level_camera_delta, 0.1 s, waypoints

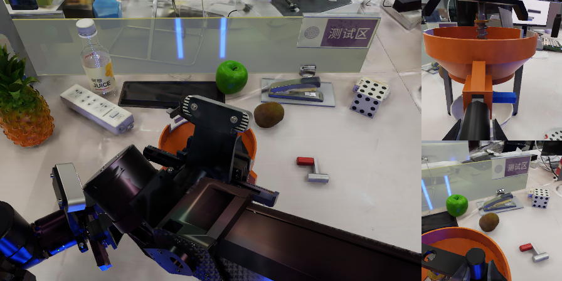R 25 370 312, 39 25 89, 91 2 -40, 13. L -116 477 291, 88 -4 48, 48 1 -88, 20. Camera 604, 0 76 65, 100 0 0

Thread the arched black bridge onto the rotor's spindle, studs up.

R499506500497499499487 L500500500500501500480
